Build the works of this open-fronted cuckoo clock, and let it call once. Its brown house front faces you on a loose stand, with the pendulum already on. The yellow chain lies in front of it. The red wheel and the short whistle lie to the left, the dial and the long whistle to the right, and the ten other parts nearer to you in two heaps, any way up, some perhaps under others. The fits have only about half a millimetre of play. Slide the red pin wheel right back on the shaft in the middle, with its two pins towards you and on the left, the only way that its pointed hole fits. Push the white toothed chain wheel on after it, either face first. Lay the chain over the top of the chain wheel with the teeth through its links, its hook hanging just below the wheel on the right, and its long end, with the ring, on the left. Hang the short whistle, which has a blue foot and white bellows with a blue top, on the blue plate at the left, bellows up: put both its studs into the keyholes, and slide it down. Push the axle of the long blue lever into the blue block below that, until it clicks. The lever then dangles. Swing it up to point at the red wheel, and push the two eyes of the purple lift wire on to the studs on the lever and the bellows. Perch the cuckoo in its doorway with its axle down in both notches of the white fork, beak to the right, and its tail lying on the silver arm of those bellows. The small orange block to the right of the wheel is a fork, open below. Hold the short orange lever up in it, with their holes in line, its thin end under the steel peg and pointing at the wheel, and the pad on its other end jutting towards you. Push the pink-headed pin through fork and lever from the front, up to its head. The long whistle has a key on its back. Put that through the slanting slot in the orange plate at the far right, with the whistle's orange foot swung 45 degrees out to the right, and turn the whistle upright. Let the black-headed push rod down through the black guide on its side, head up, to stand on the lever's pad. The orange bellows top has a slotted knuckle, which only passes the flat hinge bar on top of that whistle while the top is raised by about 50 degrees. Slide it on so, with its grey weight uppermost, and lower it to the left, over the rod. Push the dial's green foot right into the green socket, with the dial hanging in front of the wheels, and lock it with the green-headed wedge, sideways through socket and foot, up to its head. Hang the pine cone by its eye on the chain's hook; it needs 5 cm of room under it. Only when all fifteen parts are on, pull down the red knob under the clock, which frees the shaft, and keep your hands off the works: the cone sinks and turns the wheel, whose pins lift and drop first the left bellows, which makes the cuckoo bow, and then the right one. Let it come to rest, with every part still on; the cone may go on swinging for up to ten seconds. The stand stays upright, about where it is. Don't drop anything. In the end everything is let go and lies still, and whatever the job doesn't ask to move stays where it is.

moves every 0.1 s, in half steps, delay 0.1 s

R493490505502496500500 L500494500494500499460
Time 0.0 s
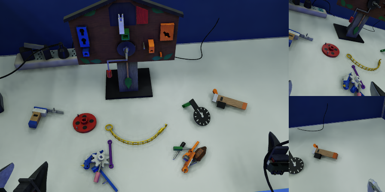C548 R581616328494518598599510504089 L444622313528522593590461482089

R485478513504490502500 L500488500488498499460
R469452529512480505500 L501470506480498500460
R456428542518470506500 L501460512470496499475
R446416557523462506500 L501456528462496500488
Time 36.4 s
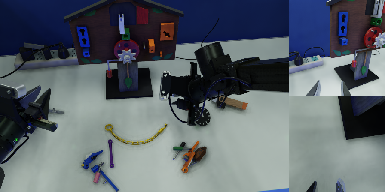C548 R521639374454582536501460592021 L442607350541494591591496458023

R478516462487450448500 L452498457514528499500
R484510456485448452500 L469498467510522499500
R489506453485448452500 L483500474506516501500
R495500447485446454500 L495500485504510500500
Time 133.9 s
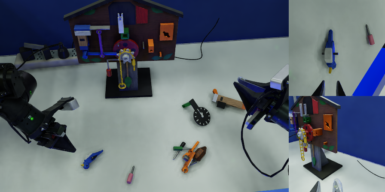C548 R558606358430490570571501571014 L459638332563576487565438455013

hold
hold
hold
L504508500500502500511
L510516501500502500511
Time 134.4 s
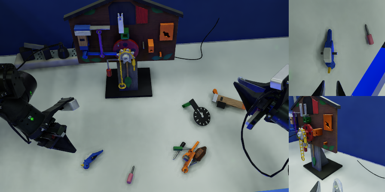C548 R558606358430490570571501571014 L459638331564576486564438455017

L516528502500502500506
L520534504
L518532506
L514526505
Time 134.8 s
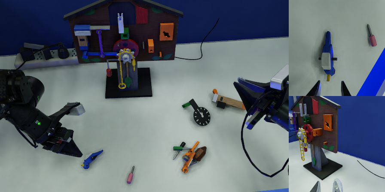C548 R558606358430490570571501571014 L463643331563576485563438454023

L512522503
L510518503
L510518503
L506514503
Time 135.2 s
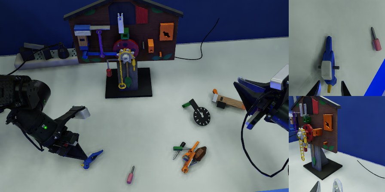C548 R558606358430490570571501571014 L465646331563576485563438454023

L508514501
L508514501
L506512501
L504508502
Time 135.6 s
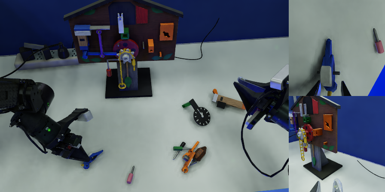C548 R558606358430490570571501571014 L466648331563576485563438454023

L504506502
L502506500
L500506502
L500506502
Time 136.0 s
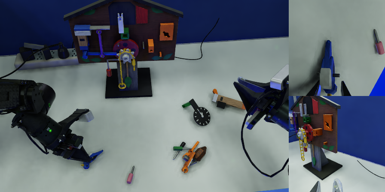C548 R558606358430490570571501571014 L466648331563576485564438454023

L500504502
hold
hold
L500502500500500500477
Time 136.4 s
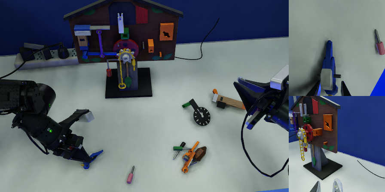C548 R558606358430490570571501571014 L466649331563576485564438454023

L500500502500500500477
L498502502500500500489
L496504500500500502490
L498502500500502502490
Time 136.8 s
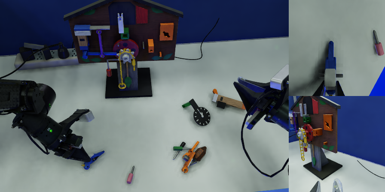C548 R558606358430490570571501571014 L467649331564575485563437455011

L498502500500502502490
L496502500
hold
hold
R494500501496500504505 L498500500
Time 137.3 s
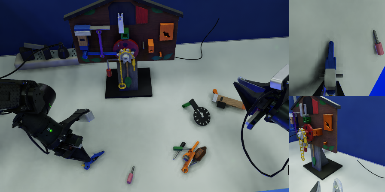C548 R558606358430490570571501571014 L467649331564575485563437454011

R487500505489498509505 L498496500
R473502511476498518500 L500486500
R462500516466498523500 L500476500
R452504517453498527500 L504456500
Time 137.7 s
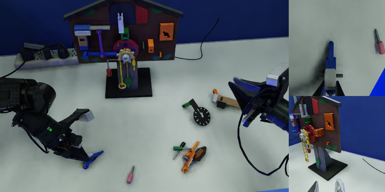C548 R553607360429493570568515572018 L466648331562577484564439454011

R442506516444496533500 L508440501501498494490
R437510512438498532500 L521432508509498493490
R435510505438500532500 L535430516515500493490
R434510497437502528500 L561432532527500491490
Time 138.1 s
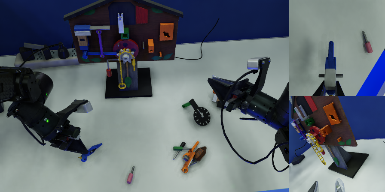C548 R540608362426504568559552562018 L468638333562577488564441450011

R433510491435502526500 L578436542535500489490
R432508481435504524500 L593434550544500484490
R432512473434506521500 L601428550548500481490
R436510461434510519500 L594426540542500478490
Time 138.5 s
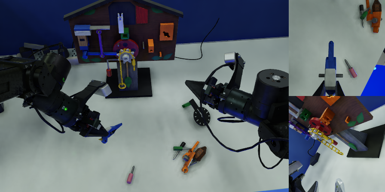C548 R527609358426520564550580533018 L484628340567574507559453435011

R438508454434512515500 L584428529534500477490
R449506451440512512500 L558442518524500480490
R459506452447512509500 L541454510518500484490
R476504463461512504500 L522470504509500489490
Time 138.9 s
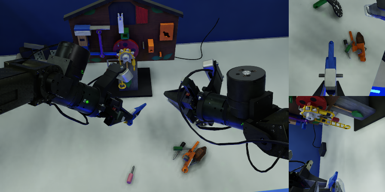C548 R515611349427538557545589498018 L495619344573566519555459427011

R485500474474508501500 L512480501505500492490
R495498489488506501500 L506486501
R498496496 L506486501
R500492502 L506484499
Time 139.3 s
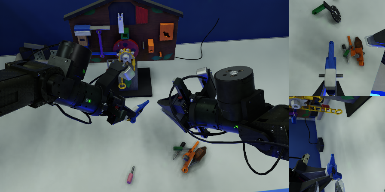C548 R513612345429544554544589486018 L496619344574565520555459427011

R502494502 L506484499
R502494502 L506488499
R500494500 L506494499
R500494500 L504496498
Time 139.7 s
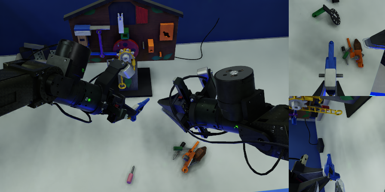C548 R514611345429544555544589486018 L496617344575563520555459427011

R500496502 L502496498
hold
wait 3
R493502505
R489506509498500502500
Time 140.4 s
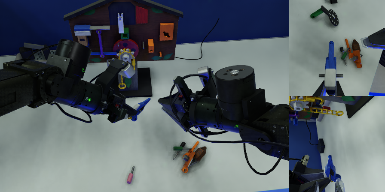C548 R513611346429544555544589486018 L496617344575563520554459426011

R480512518
R474514521498500504500
R478510516
R482506514
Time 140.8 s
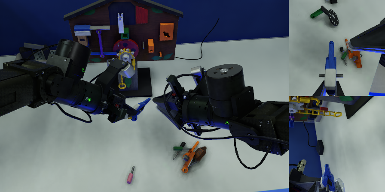C548 R510614349429545554543589484018 L496617344575563520554459426011

R482504514502500504500
R485504513
R489504509
R489502509
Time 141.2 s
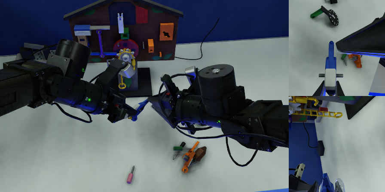C548 R507615351428544554542589484018 L496617344575563520554459426011

R487504509
R489504509
R491502507
R493500505
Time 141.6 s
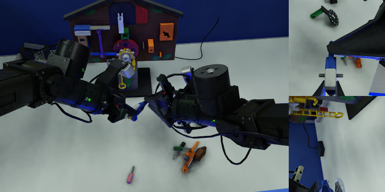C548 R506616352428544554542589484018 L496617344575563520554459426011

R496500504
hold
hold
hold
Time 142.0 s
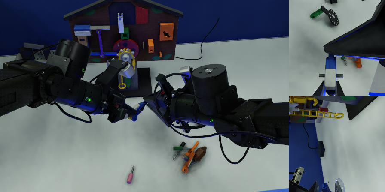C548 R505616352428543554542589484018 L496617344575563520554459426011

R498498502500502502482
R500500502500500502482
R500500500500500500494
R498500498500500500495
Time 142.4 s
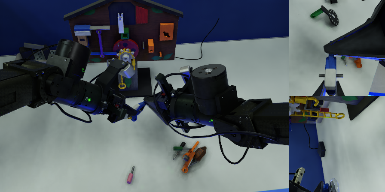C548 R505616352428543555541590484007 L496617344575563520554459427011

R500500500500500500495
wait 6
L500500500500500500514
L500500500500500500509
L500500500500500500506
hold
hold
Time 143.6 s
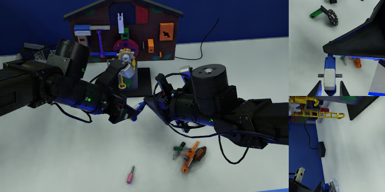C548 R505616352428543555541590484007 L496616344575563520554459426020

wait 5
L494496499
L490494499
L475480493
L461470488
L461468486
L467474485
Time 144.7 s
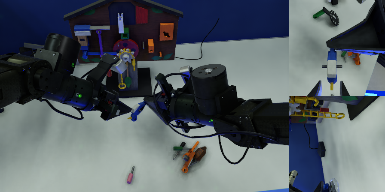C548 R505616352428543555541590484007 L490611343575563522555459427020

L483490486
L495498491
L498502496
L498502496
